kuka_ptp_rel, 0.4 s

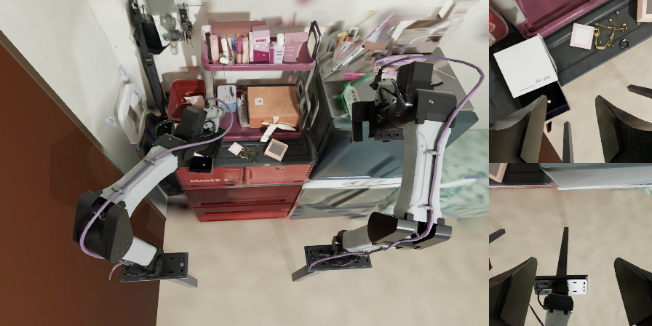R joints -12 85 109 -87 -5 -10, 271 -350 302, 47 -2 -88, -2 -100 1, 87. L joints -28 88 67 -24 3 0, 357 101 152, 60 -38 -70, -50 -86 3, 54. Camera -122 24 923, 47 -3 -88, -5 -100 1

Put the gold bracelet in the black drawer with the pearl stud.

L: PTP_REL {A1 -3.19, A2 6.23, A3 -0.37, A4 9.69, A5 0.10, A6 0.99}
L: GRIP(44.5)
